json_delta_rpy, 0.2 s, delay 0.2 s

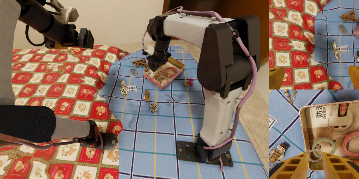R 363 -31 106, 3 8 -100, 74 -67 -3, 21. L 274 271 306, 46 -2 -89, 1 -100 3, 94. Camera -57 -5 562, 52 13 -84, 12 -99 -8

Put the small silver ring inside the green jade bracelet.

{"right": {"position": {"x": -0.5, "y": -4.2, "z": -4.9}, "grip": 0.00}}
